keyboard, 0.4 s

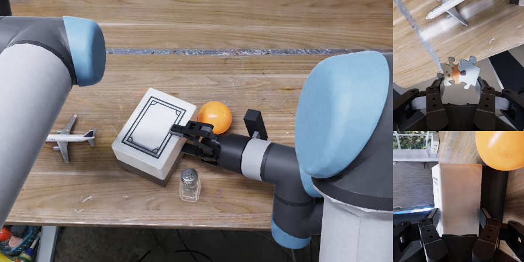R -30 711 366, -84 34 41, 31 94 -14, 61. L -326 601 310, -15 94 -31, 90 0 -44, 46. Camera 796, 0 88 48, 100 0 0

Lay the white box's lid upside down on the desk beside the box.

R> r28 x16 L> x3
